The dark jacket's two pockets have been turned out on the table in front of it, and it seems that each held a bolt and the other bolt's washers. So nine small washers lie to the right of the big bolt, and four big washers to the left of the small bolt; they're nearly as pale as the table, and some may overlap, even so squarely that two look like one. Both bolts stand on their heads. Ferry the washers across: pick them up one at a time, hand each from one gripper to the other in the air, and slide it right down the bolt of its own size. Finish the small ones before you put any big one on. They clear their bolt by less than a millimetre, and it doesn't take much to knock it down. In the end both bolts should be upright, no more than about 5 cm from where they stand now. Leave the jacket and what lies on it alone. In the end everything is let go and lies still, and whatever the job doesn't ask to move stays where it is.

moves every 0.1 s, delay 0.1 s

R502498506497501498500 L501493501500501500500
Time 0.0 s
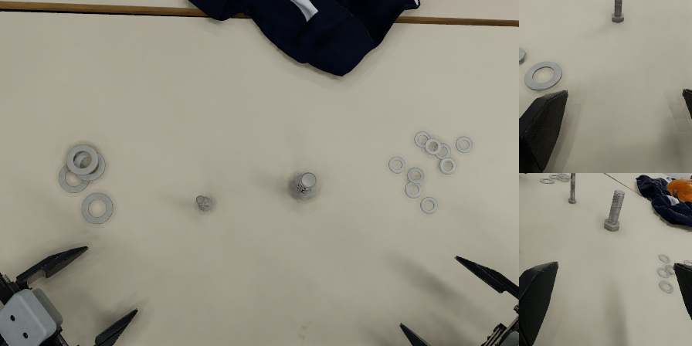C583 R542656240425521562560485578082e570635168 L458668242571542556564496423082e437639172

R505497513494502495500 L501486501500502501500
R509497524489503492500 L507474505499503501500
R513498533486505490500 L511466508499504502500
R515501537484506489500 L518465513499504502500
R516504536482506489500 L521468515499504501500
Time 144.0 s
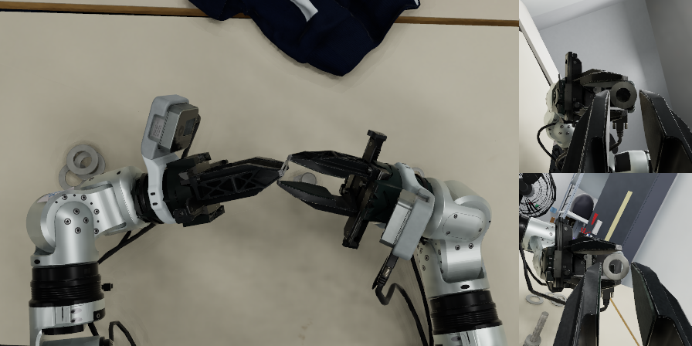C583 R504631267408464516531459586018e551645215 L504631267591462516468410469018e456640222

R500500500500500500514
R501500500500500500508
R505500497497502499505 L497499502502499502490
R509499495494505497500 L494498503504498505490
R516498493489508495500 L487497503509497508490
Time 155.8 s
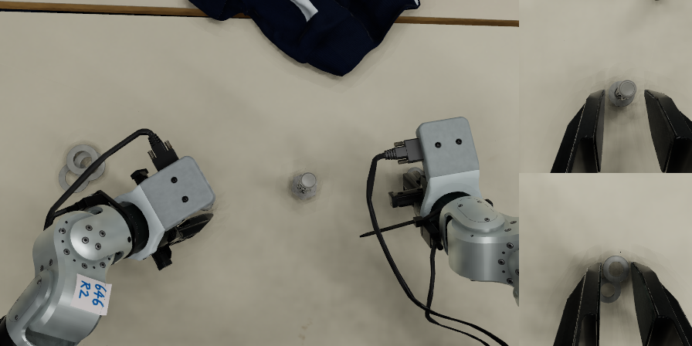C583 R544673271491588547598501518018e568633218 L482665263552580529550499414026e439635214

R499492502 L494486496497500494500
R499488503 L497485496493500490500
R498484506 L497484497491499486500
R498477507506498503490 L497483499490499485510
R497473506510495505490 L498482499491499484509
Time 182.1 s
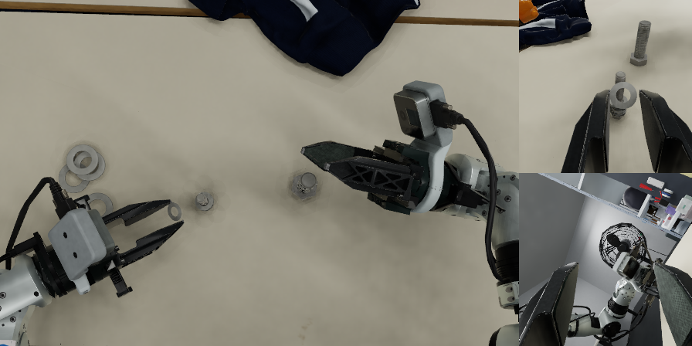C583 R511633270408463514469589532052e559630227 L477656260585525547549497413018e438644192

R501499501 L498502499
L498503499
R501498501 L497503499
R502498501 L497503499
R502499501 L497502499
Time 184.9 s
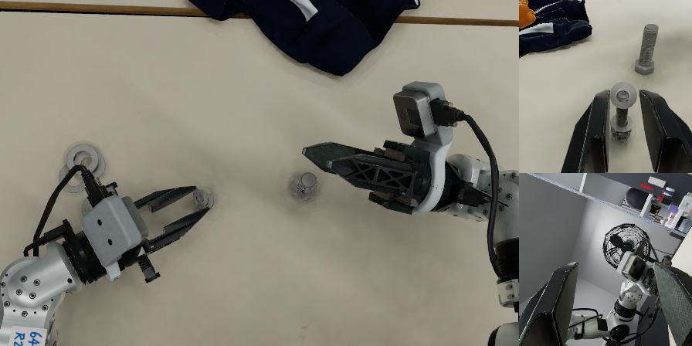C583 R511633270409462515468590531052e559630227 L483657263584526548550499413018e441646195

L502499500
L502500500
hold
hold
hold
hold
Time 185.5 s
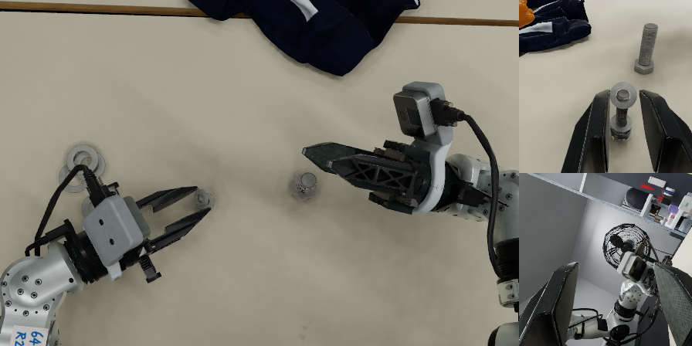C583 R511633270409462515468590531052e559630227 L484658263584526547549498413018e440645196

hold
L500500500498500503490
L501500500497500506490
L500502500493500512490
L499504500491500516490
L499504499490500519490
L499505498489499519490
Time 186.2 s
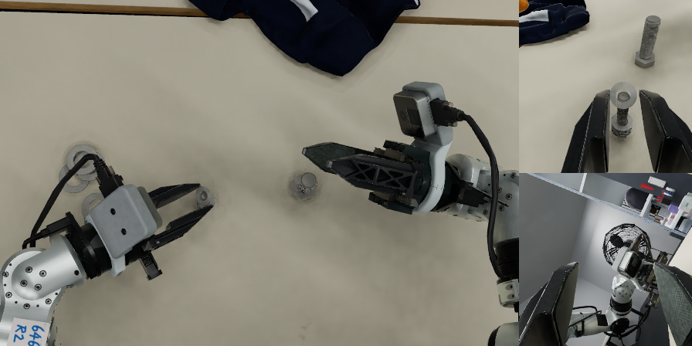C583 R511633270409462515468590531052e559630227 L485657264579543543549499413018e438642201

L497505498488499520490
L496506498488498520490
L495506498488498520490
L495507497488498520490
L494507498490498518490
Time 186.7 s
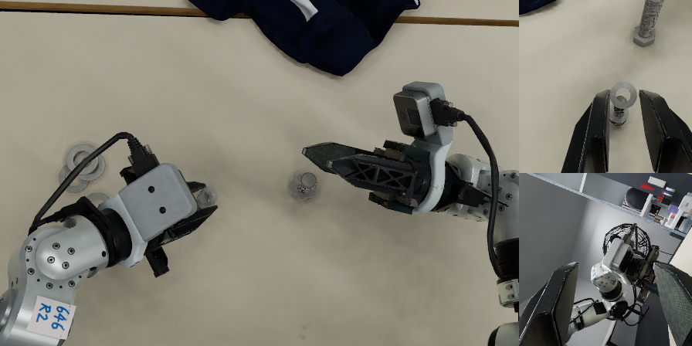C583 R511633270409462515468590531052e559630227 L486657264562572533548499412018e437634212

L493508498491498515490
L493507499493498509490
L493506500496497505490
L493505501497497502490
L493505501498497502490
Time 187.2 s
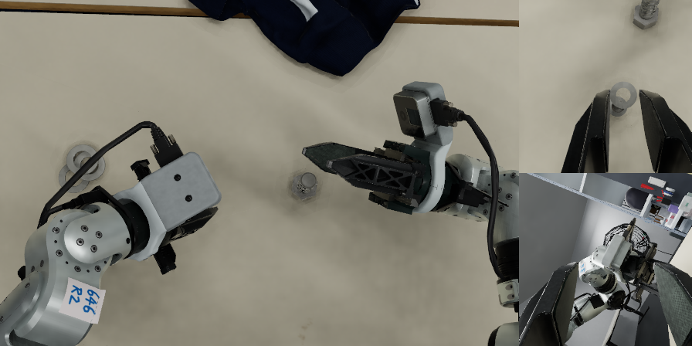C583 R511633270409462515468590531052e559630227 L486657263555578529547499412018e439630218

L500500500500500500490
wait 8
L500499500
L500498500
L500496500
L500494500
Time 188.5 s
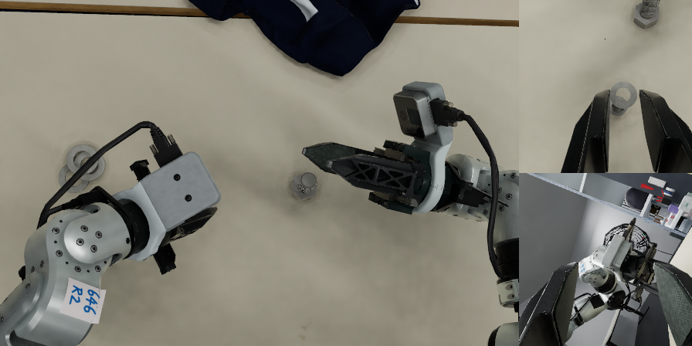C583 R511633270409462515468590531052e559630227 L485657263554579529548499413018e439630218

L501492500
L502490500
L500488500503501496490
L498488500505501492490
L493488498508501486490
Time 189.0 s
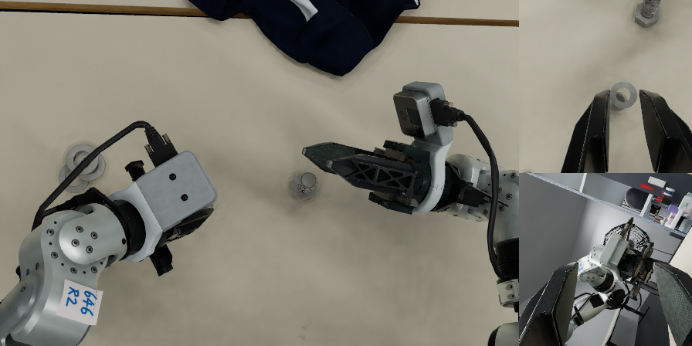C583 R511633270409462515468590531052e559630227 L483656262557576530550497413018e437632214

L490488497511501483490
L488488497513501482490
L490488499513502483490
L493487501512502486490
L495491503511501487490
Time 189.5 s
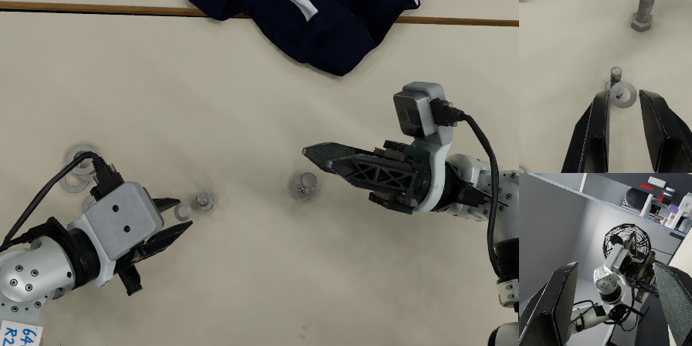C583 R511633270409462515468590531052e559630227 L478656260570560539550497414018e434637202

L498494502509501488490
L498497501508501488490
L498496502507501492490
L499498501508501489490
L500499501510501485490
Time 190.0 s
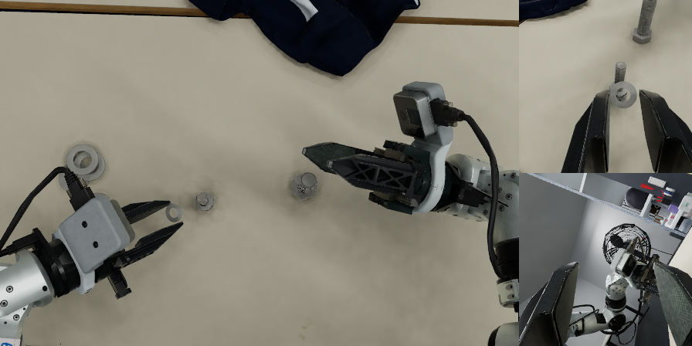C583 R511633270409462515468590531052e559630227 L477657259578545543550497413018e435641194

L500499501510500484490
L500497502510500487490
L500496501507500493490
L501496500504501496490
L501495500503501499490
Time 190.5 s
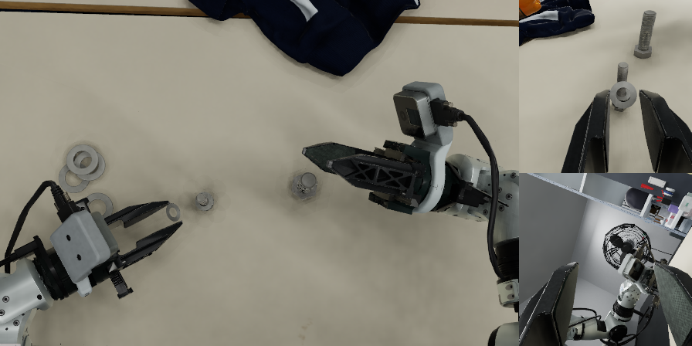C583 R511633270409462515468590531052e559630227 L476658260583528548551497414018e439645191

L502496500
L503495500
L503495500
L503496499
L502497499
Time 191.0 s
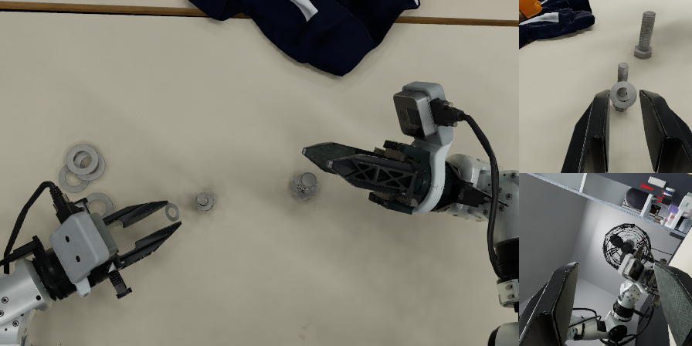C583 R511633270409462515468590531052e559630227 L476658260583527548550499414018e439645191

L502497499
hold
hold
hold
hold
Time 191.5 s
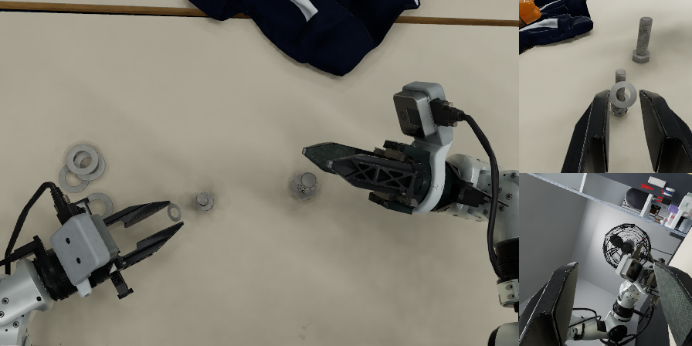C583 R511633270409462515468590531052e559630227 L477657259584526548550499413018e439645191

L502501501
L505501503
L506501504499500500490
L506501505
L506502505
L506502504
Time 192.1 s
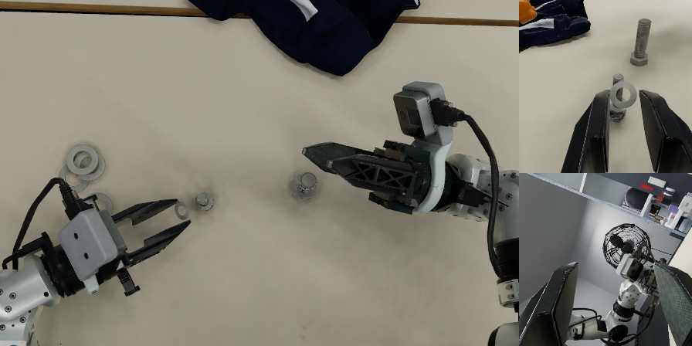C583 R511633270409462515468590531052e559630227 L479657260585526546549497413018e440645192

L506502505
L506501505
L505501505
L505501504
L506501504
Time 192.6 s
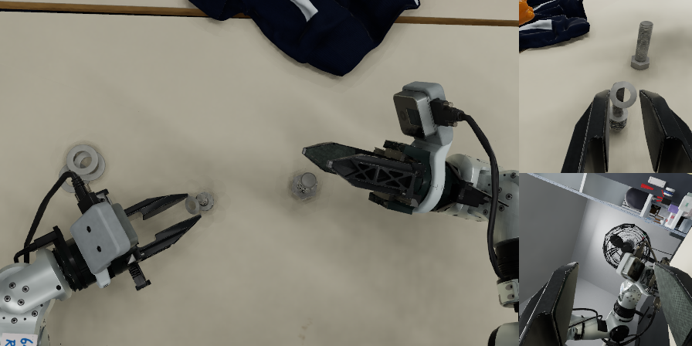C583 R511633270409462515468590531052e559630227 L482657262585526547549497413018e441646194

L505501505
L505500504
L503500504
L503501503
L502501503
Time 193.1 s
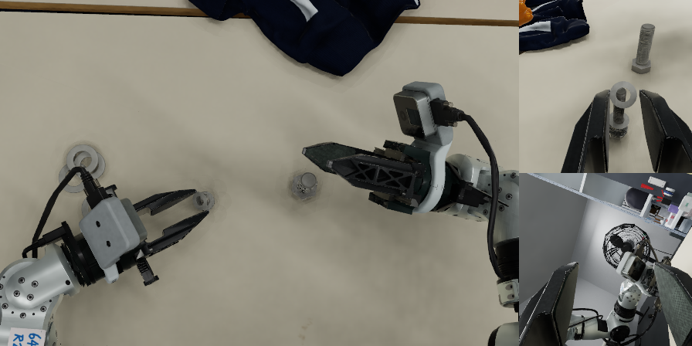C583 R511633270409462515468590531052e559630227 L484657263584526547549497413018e441646195

L501501502
L500501502
L500501502
L500501502
hold
hold
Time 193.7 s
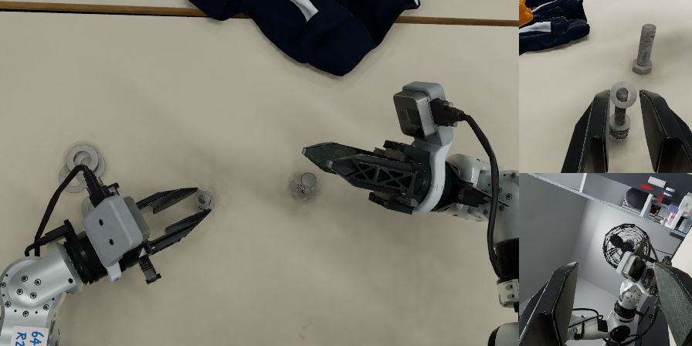C583 R511633270409462515468590531052e559630227 L484657263584527547549498413018e442646195

hold
hold
L500500500499500503490
L500501501497500506490
L501502500494500512490
L500503499492500516490
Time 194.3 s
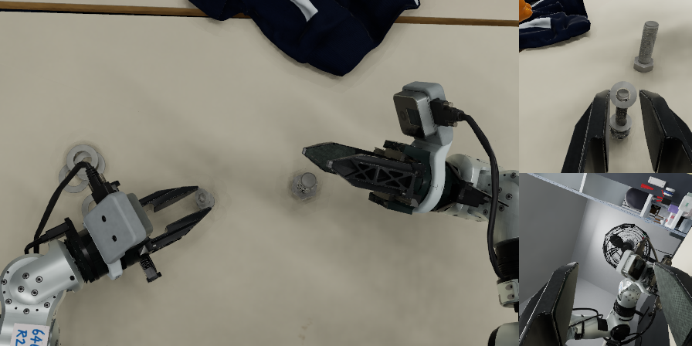C583 R511633270409462515468590531052e559630227 L484658264583533546550497413018e440645198

L500503498491500519490
L499502498490500519490
L499503498489500519490
L497504498489499519490
L496505497489499520490
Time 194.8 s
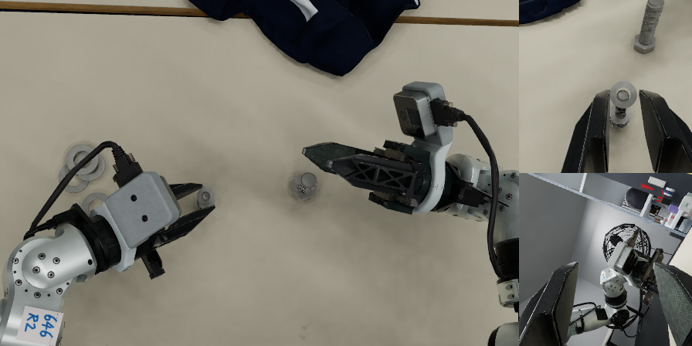C583 R511633270409462515468590531052e559630227 L485657264569562537549498413018e438638208

L496504498489499520490
L495505498490498518490
L494506498491498515490
L494506498494498509490
L495504500497498505490
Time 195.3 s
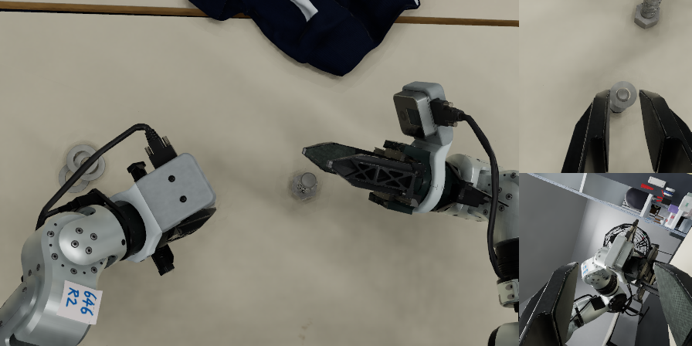C583 R511633270409462515468590531052e559630227 L485659263554579528549497413018e439632217

L495502501
L496499503
L497498504
L497498503
L497498503
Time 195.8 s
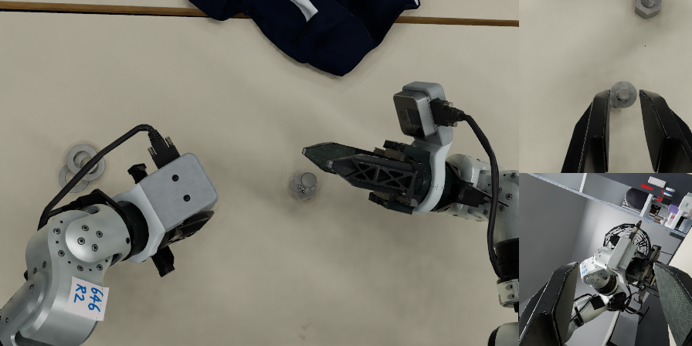C583 R511633270409462515468590531052e559630227 L484659263553580528550497413018e439631218

L498498502
L499498502
hold
hold
hold
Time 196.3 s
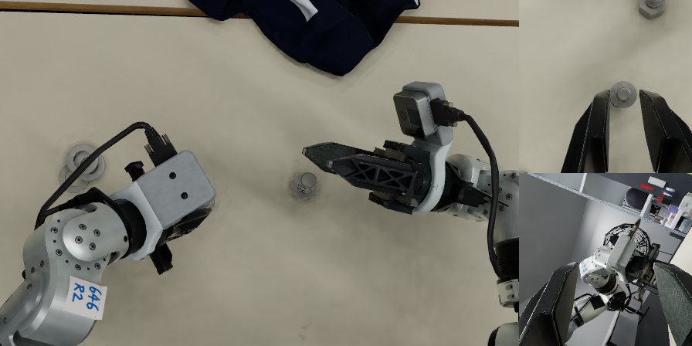C583 R511633270409462515468590531052e559630227 L484659263552580529551498414018e439632218

hold
L500502500
L500504500
L500507500
L501510499
L501511499
L502511499
L502511499
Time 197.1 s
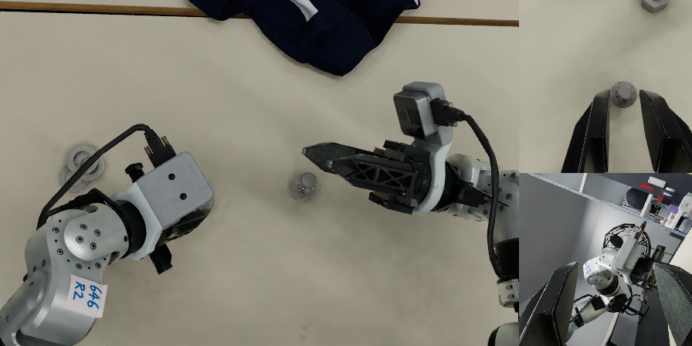C583 R511633270409462515468590531052e559630227 L483662263552580528551497414018e439633216

L502510499
L502508499
L502506499
L502504499500501499514
L502503498500501499508
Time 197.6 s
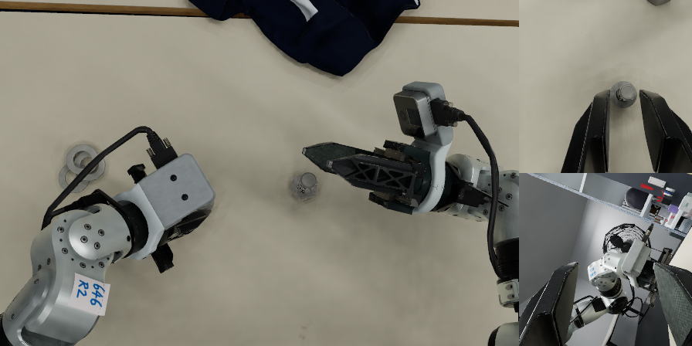C583 R511633270409462515468590531052e559630227 L483665263553580528550497414023e439634215

L502503498500501499505
L502502499
L502501499
hold
hold
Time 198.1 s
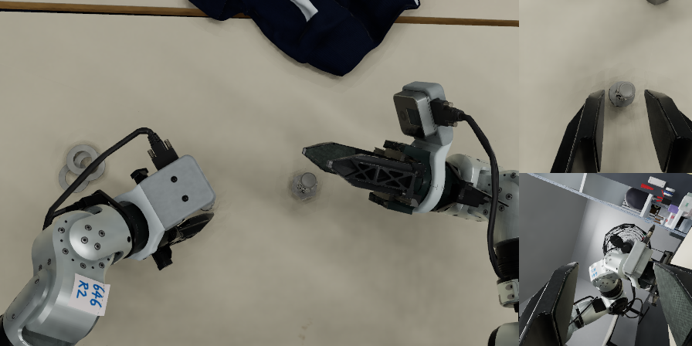C583 R511633270409462515468590531052e559630227 L483665263553580528550497413026e439634215

L498496498
L495491496
L490483494
L486479493
L478477493
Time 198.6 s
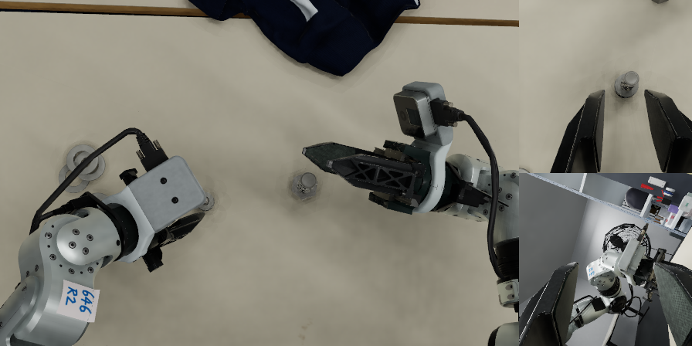C583 R511633270409462515468590531052e559630227 L479660262552580529551499414026e435631213

L471477494
L471479495500501500500
L469490498499501500513
L467499501499501499513
L465504503499500499507
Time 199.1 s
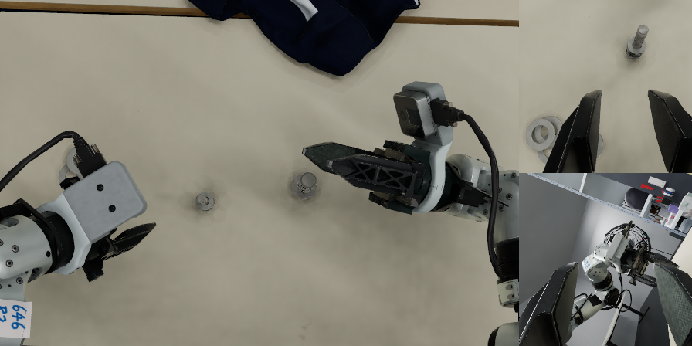C583 R511633270409462515468590531052e559630227 L466656260551581528551498414038e429626209

L471507504
L477509505
L481509505
L482508504
L488504502
